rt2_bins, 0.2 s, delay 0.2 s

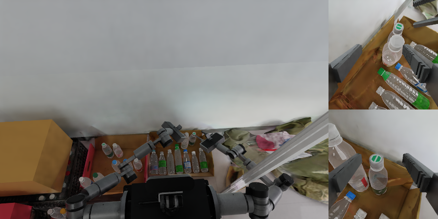R 520 -281 222, 74 46 -49, 52 -85 0, 55. L 521 -139 279, 37 -49 -79, -80 -60 0, 54. Camera -85 27 1486, 56 -4 -83, -7 -100 0

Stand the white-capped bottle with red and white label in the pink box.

0 128 128 129 128 128 129 103 127 125 130 128 128 128 103
